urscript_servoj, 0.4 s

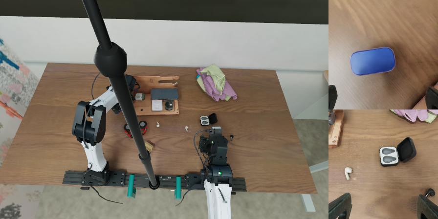R joints 0 9 18 -42 0 0, 194 -255 147, 83 -3 -56, -3 -100 2, 63. L joints -15 109 76 -46 -22 -58, 390 216 89, 27 32 -91, 72 -69 -3, 86. Camera -152 -36 1001, 49 0 -87, 3 -100 1
servoj([-0.0039, 0.1621, 0.3060, -0.7350, 0.0041, -0.0078]) # right
rq_move(79) # right
servoj([-0.2687, 1.8963, 1.3276, -0.8107, -0.3865, -1.0185]) # left
rq_move(13) # left

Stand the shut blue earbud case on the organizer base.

servoj([-0.2472, 1.9189, 1.2952, -0.7479, -0.4472, -1.1434]) # left
rq_move(12) # left
